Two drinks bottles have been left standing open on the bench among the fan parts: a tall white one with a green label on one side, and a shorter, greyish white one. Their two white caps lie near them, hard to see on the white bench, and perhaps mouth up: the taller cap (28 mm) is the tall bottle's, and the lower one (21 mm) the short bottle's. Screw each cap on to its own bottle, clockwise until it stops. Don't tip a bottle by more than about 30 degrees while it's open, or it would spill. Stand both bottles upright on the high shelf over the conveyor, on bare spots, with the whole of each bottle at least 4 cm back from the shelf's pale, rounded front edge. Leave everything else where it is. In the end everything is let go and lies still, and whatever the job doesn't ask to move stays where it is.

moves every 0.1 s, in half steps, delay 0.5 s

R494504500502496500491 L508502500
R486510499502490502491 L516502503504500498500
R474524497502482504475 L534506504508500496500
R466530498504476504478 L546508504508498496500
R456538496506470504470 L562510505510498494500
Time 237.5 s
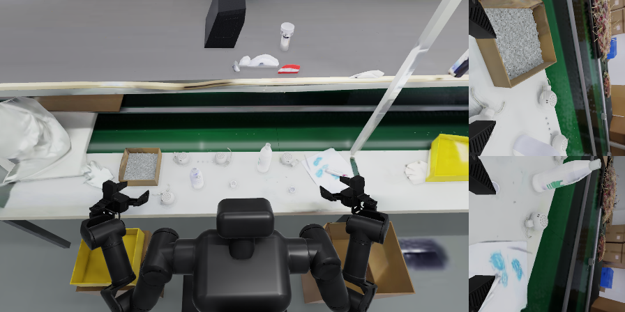C559 R617785389465557574590501543108e605768265 L401789383531557576593499463108e421774265

R450544496506466506479 L570510505512500495500e548504466
R448548496504464508484 L572514505512500495500e540496460
R448544498506464506492 L572516503512498495500
R448542500506466506500 L574516504512498495500
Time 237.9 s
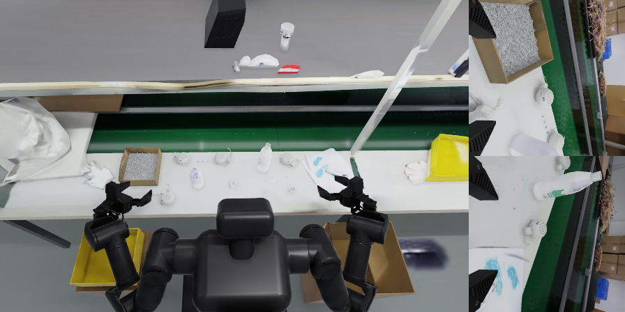C559 R613787389457554572586500551092e606768265 L405789384531554578593499463108e425776264

R448544500506466508500 L574512506514500495500e530488461
R454538500504472506500 L574512506514500495500e516482459
R460532502502480504500 L572522499510500494500
R470522503502486504500 L576518504510500492500
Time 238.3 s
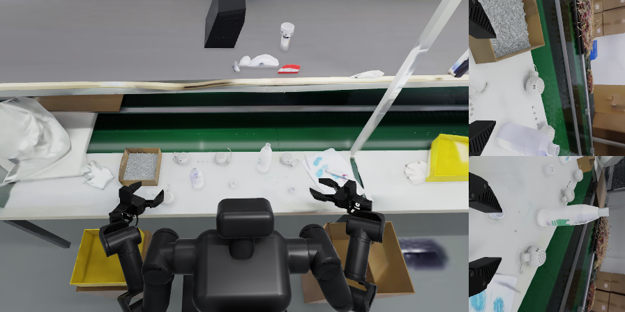C559 R603795388438549561570500572065e608767267 L418791386531545584594500465108e434777258

R480516501502492502500 L574516506512498495500e513488477
R490506502 L544510502506500496500e479484477
R496502500 L542518496502502496500
L542510502506500498500
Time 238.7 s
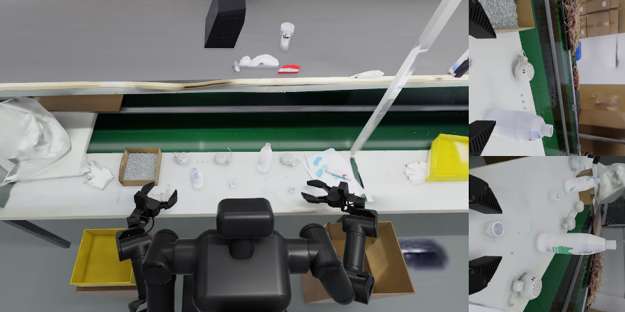C559 R593803387424544547553500585063e610768274 L432793388531534588594501466108e442775252

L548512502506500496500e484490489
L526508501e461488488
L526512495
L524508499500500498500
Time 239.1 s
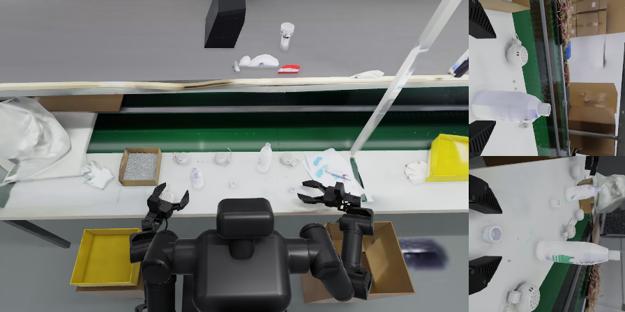C559 R590806387421543544548500588063e609769277 L444795389531527591595501467108e444773248

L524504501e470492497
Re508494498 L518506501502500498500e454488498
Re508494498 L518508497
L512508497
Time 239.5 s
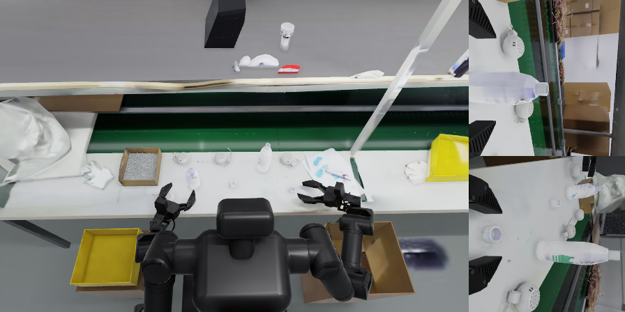C559 R590806387421543544548500588063e609769277 L451796389531523592595501468108e441772246

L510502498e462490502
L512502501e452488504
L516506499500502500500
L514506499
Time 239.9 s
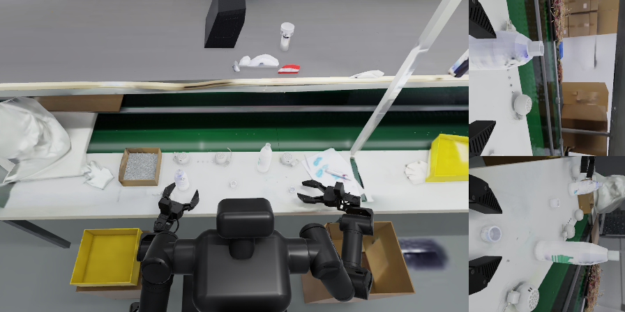C559 R589806387421542544548500588063e610769277 L454797390531521593595500468108e436771246

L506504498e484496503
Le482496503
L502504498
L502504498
